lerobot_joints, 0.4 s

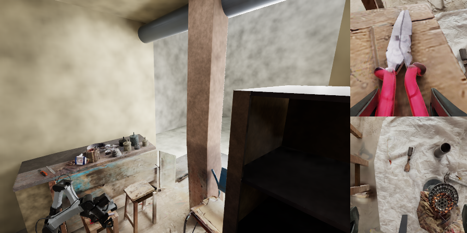R joints -13 78 99 -85 -7 -12, 276 -354 310, 46 2 -89, 1 -100 -1, 98. L joints -50 109 41 23 -27 -26, 324 43 14, 76 -19 -62, -23 -97 2, 47. Camera -1 -1384 1274, 64 74 -22, 76 -66 0
{"right_j1.pos": -12.8, "right_j2.pos": 77.6, "right_j3.pos": 98.6, "right_j4.pos": -84.6, "right_j5.pos": -6.8, "right_j6.pos": -12.1, "right_grip.pos": 100, "left_j1.pos": -50.0, "left_j2.pos": 108.8, "left_j3.pos": 41.2, "left_j4.pos": 22.9, "left_j5.pos": -27.2, "left_j6.pos": -25.8, "left_grip.pos": 48}

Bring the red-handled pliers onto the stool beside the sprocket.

{"right_j1.pos": -12.8, "right_j2.pos": 77.6, "right_j3.pos": 98.6, "right_j4.pos": -84.6, "right_j5.pos": -6.8, "right_j6.pos": -12.1, "right_grip.pos": 100, "left_j1.pos": -50.0, "left_j2.pos": 109.8, "left_j3.pos": 41.4, "left_j4.pos": 24.4, "left_j5.pos": -25.2, "left_j6.pos": -25.6, "left_grip.pos": 2}
